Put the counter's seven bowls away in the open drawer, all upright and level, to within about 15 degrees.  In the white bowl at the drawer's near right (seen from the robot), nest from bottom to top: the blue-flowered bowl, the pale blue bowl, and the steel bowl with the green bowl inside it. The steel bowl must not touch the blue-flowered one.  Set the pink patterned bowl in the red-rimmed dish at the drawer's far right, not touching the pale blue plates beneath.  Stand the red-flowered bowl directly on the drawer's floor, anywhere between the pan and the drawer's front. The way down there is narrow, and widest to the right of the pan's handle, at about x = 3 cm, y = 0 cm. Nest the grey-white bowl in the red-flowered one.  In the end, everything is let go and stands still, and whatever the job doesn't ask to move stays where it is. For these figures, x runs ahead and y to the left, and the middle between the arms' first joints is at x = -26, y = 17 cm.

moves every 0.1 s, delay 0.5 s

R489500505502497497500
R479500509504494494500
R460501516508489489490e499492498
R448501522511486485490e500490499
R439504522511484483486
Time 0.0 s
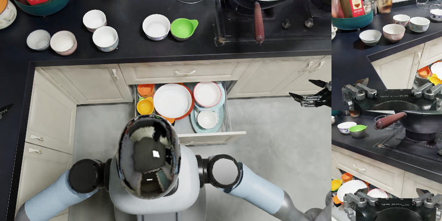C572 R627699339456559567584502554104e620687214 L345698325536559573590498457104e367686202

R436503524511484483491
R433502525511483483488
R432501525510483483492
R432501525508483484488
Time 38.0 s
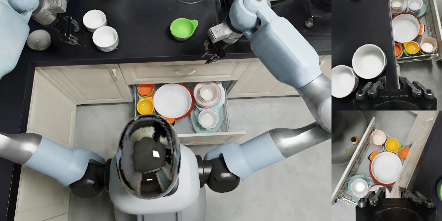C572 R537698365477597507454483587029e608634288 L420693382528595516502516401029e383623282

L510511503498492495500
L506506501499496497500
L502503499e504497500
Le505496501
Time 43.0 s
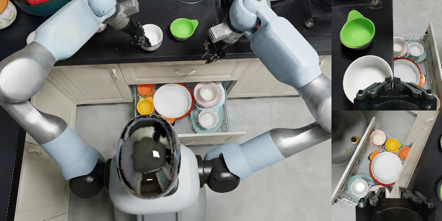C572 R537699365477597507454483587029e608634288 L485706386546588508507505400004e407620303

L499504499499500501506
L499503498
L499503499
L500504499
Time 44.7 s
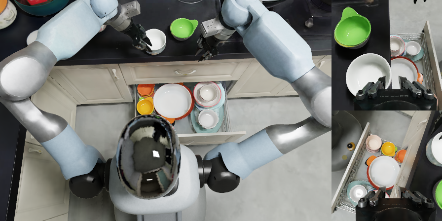C572 R528698369474596505461485591029e602630293 L482706385546589505506503400029e406621304

R459502520495511504500 L439497524502486500500
R470501514496508503500e471494511 L439497525501486500500
R479501510498505502500e476491504 L439499524501486500500
R494500507 L444499523501487500500
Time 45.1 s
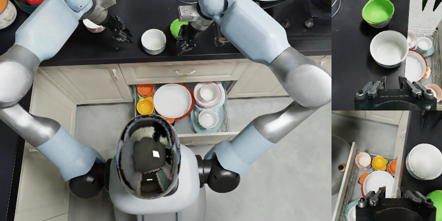C572 R507699378468595503480491598029e588625304 L461703394544589514522505403029e398622300

R499499503 L449499520501488500500
R501498502 L463499515501491500500
R500498501e491490493 L473499510501494500500
R500499500e491490493 L487499505
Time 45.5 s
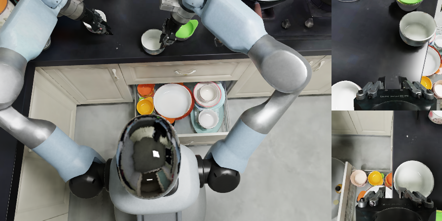C572 R492700384463593501493497600029e576624312 L438702405540589523540506409029e393625298

R503500502 L494499502
L498499501
hold
hold
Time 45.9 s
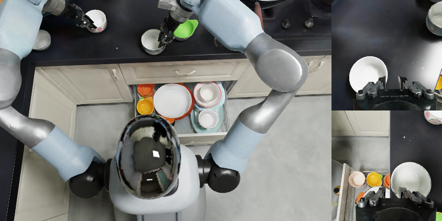C572 R490700385463593501495497600029e574623312 L421702412536589530553507415029e391628300

hold
hold
hold
hold
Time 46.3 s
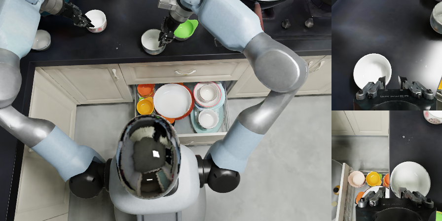C572 R491700386463593502495496600029e572621311 L418702413535589530554507416029e390629300

hold
R496508500 L504508503
R492516499 L507516506
R489525497 L512524508
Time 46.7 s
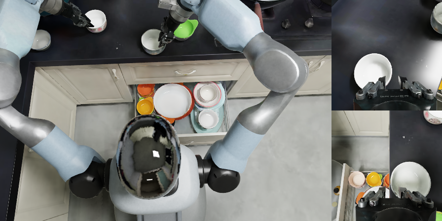C572 R491700386463593502495496600029e572621311 L418702413535589531554508416029e390629300

R487528497 L514526509
R489525497e489501506 L514524508
R491521497e489499504 L511520507
R497511500500500499471 L508510504500501500471
R499504500499500500471 L505503501500500500471
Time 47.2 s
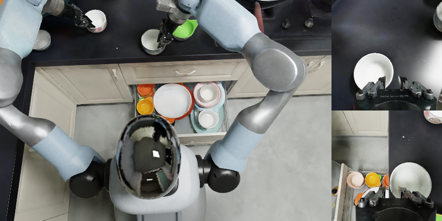C572 R489704386463593502495495600029e571621312 L419706415535588531555508417029e390630302

R500501500500500500482 L503499501500500500481
L503499500
L502499500
L502499500
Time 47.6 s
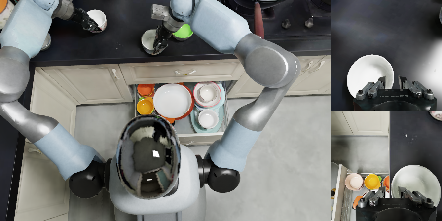C572 R485712386463593502495496600024e568622315 L423715418535589531554507416024e391633305

R501490500 L502488500
R501479500 L502478500
R499472503 L499471503
R498472504 L497471503e511488497
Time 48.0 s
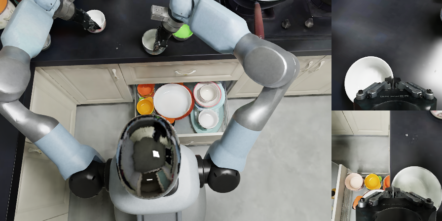C572 R484713386463593502495496600004e568622315 L423715418535589530554507416005e391633306

R499483503 L498482502e509491498
R499492503 L497492502
R499498501 L498498501
R499498501 L499498501
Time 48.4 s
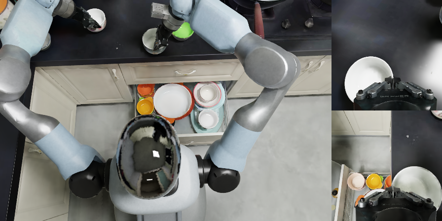C572 R485709385463593501495497600004e567621314 L424711417535589529554506416005e393632306

R499498501 L499498501
R499498501
hold
hold
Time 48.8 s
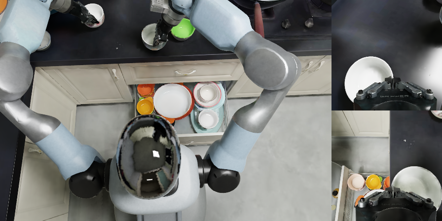C572 R485704386463593501495496600004e567620312 L424706418535589530554507416005e395629305

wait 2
R507499491 L510500496500502500496
R514498482 L520500492500503500496
R527499466 L539501484500506500496
R536500454499499500497 L551501478500508500496
R542500446e543490454 L561501474500509499496
R543502443499498500497e541493449 L564502472500509499496
R546513447499497500497 L565503471499510500496
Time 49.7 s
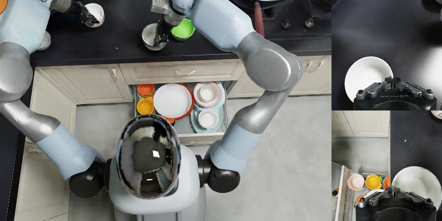C572 R486703384463593502495496600004e569619310 L425705417535589530553507416005e395629304

R548524453499496499497 L565503471499510501496e520485497
R544541467499496499497 L564503472500510500496e522485498
R539551479499496500497 L563504472500510500496
R537560487498496500497 L557505474499509501496
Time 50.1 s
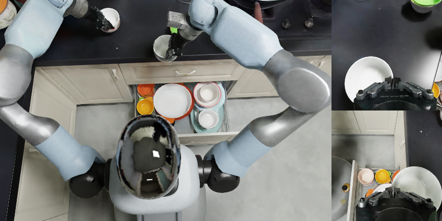C572 R500701366462593502495496600004e584617295 L445705409539588527545508411005e397624301

R534562491498496501497 L554504475499508501496
R534563492498496501497 L540502482500506500496
R534562493498496500497 L527502487500505500496
R533562493498497500497e522536507 L512502495
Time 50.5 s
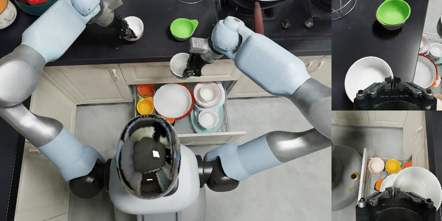C572 R518712351463593501490495599004e600622281 L470706397542588522533508406005e404619299

R533562494498497500497e522538506 L505501497
R532561493498497501497
R534561495499497501497 Le505497498
R534561495498497501497 Le506496498
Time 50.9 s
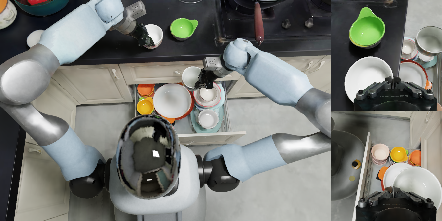C572 R533736349463593499484495599004e610633281 L489707388543588517523507403005e411616300

R535562495498497500497
R536562496499497500497e506530513
R536562494498497500497e505532514
R533558496498497500497
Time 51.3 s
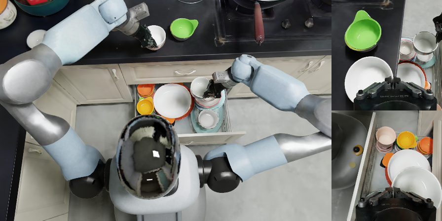C572 R546761348464593497479495598004e617646284 L491707387544588517522507403005e412616300

R532554497499497500497
R525541497
R518529496
R507514498
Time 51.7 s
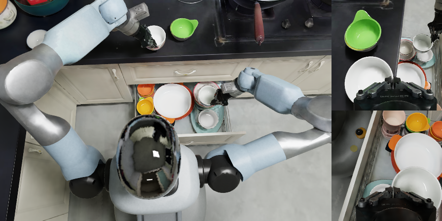C572 R560785346464593494473495596004e619656289 L491707387543589517522507403005e413615300

R502505497
R498501498
R498500498
R499500498
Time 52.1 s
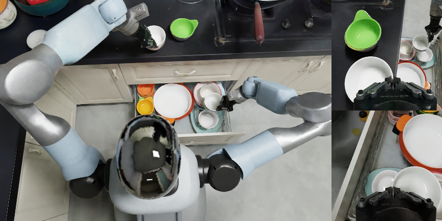C572 R571804345464593493470496595004e619664296 L490707387544588517522507403005e413615300

R499500498
R499501498
hold
hold
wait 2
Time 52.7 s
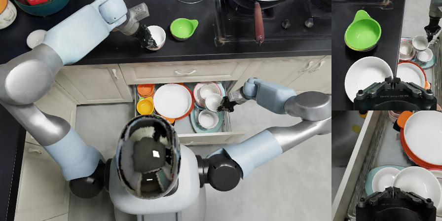C572 R573806345464593492470496595004e619665297 L491707387544588516522507403005e413615300

R498506493 L500510501
R497512487 L500519501
R496523475 L500523499
R496530467 L500519498
R496538466 L499510499500499500526
R496541471 L499504500500499500526
